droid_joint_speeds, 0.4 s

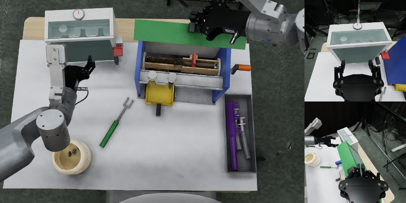R joints 92 52 -82 -98 79 40 23, 511 -53 397, 40 75 -53, 89 -46 1, 3. L joints -55 74 80 -128 -95 9 54, 472 254 214, 84 0 -54, -1 -100 0, 69. Camera 176 40 1036, 22 0 -98, 1 -100 0

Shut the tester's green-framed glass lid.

[-0.26, 0.23, 0.15, -0.47, 0.07, 0.01, -0.28, 0.94, 0.00, 0.00, 0.00, 0.00, 0.00, 0.00, 0.00, 0.01]
